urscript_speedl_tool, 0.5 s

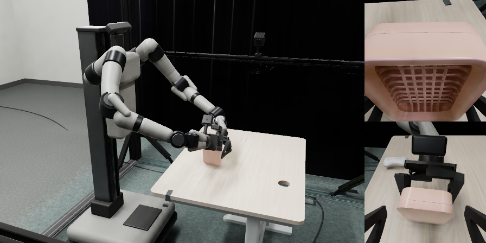R 123 576 1327, 32 37 87, 94 -1 -34, 89. L 144 665 1379, -39 53 -75, -89 0 46, 85. Camera 724, 0 34 94, 100 0 0

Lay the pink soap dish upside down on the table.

speedl(in_tool([0.009, 0.004, 0.046, 0.00, 0.02, 0.00]), a=5) # right
rq_move(4) # right
speedl(in_tool([-0.006, 0.001, 0.009, 0.15, 0.27, -0.06]), a=5) # left
rq_move(29) # left
